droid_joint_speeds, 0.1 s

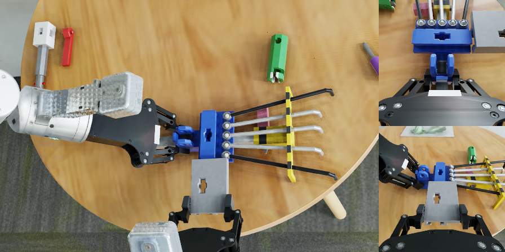R joints 29 25 -86 -100 56 -1 -72, 401 -19 53, 87 7 -49, 8 -100 1, 47. L joints -57 23 78 -47 -27 2 -54, 499 41 21, 4 -65 -76, -100 -6 0, 24. Camera 309 -208 715, 28 31 -91, 10 -95 -29

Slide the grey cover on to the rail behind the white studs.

[-0.02, -0.04, 0.10, 0.06, -0.01, 0.07, 0.07, 0.97, 0.00, 0.00, 0.00, 0.00, 0.00, 0.00, 0.01, 1.00]
